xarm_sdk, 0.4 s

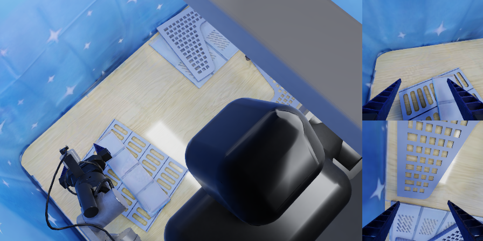R 318 -512 46, 0 1 -100, -28 96 1, 103. L 441 203 111, 79 -16 -59, -18 -98 3, 103. Camera 89 97 1156, 19 -19 -96, -70 -71 0
right.set_servo_cartesian([317.7, -512.5, 46.2, 179.5, -0.1, -163.8])
right.set_gripper_position(844)
left.set_servo_cartesian([440.9, 203.4, 110.5, 177.3, -53.7, -7.9])
left.set_gripper_position(850)

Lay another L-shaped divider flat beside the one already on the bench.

right.set_servo_cartesian([347.2, -451.3, 47.5, 179.6, 0.1, -116.1])
right.set_gripper_position(850)
